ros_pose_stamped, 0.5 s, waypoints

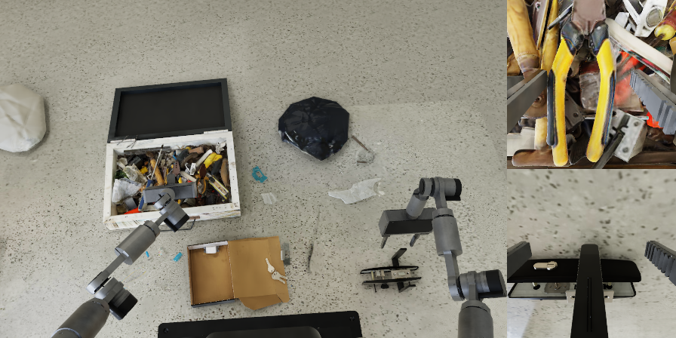R 407 -474 78, -23 1 -97, 1 -100 -1, 91. L 660 265 84, 55 3 -84, 6 -100 1, 67. Camera 15 8 1428, 46 -1 -89, -5 -100 -1
right_pose: {position: {x: 0.4070, y: -0.4742, z: 0.0781}, orientation: {x: -0.993, y: -0.004, z: 0.116, w: 0.007}}
right_gripper: {position: 0.0911}
left_pose: {position: {x: 0.6598, y: 0.2647, z: 0.0839}, orientation: {x: -0.958, y: -0.031, z: -0.286, w: 0.005}}
left_gripper: {position: 0.0673}

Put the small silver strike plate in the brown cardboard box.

right_pose: {position: {x: 0.4072, y: -0.4741, z: 0.0782}, orientation: {x: -0.993, y: -0.003, z: 0.115, w: 0.007}}
right_gripper: {position: 0.0920}
left_pose: {position: {x: 0.6607, y: 0.2647, z: 0.1110}, orientation: {x: -0.957, y: -0.029, z: -0.288, w: 0.003}}
left_gripper: {position: 0.0259}
